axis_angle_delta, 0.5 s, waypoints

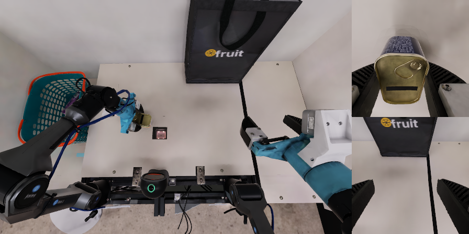R 206 -280 465, 76 2 -65, 4 -100 0, 93. L 291 122 204, -1 -21 -98, 99 -13 2, 54. Camera 112 -43 812, 30 0 -95, -1 -100 0

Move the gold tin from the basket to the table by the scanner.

right position: 0.0 0.0 0.0
left position: 0.3 -0.4 -2.0; rotation: -0.62 -0.60 0.51 1.0; gripper: 1.3
